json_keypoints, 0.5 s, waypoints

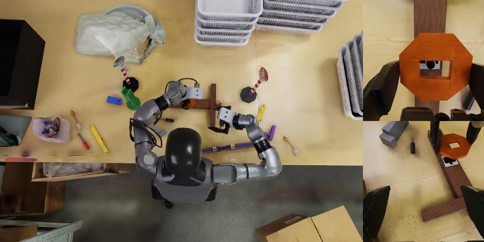R 238 -101 144, 14 81 -57, 98 -20 -4, 81. L 327 15 78, -1 -32 -95, -100 -5 3, 70. Camera -48 9 1340, 21 2 -98, 10 -100 0
{"right": {"points": [221.3, -198.3, 212.0, 189.0, -91.2, 145.5, 287.6, -111.1, 141.8]}, "left": {"points": [328.1, 53.3, 192.1, 282.0, 13.0, 79.5, 371.7, 17.1, 77.2]}}

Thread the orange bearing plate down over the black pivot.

{"right": {"points": [221.4, -198.2, 212.2, 188.5, -91.0, 145.7, 288.2, -111.2, 141.9]}, "left": {"points": [329.6, 52.4, 195.9, 305.4, 13.3, 82.4, 354.1, 15.3, 81.8]}}
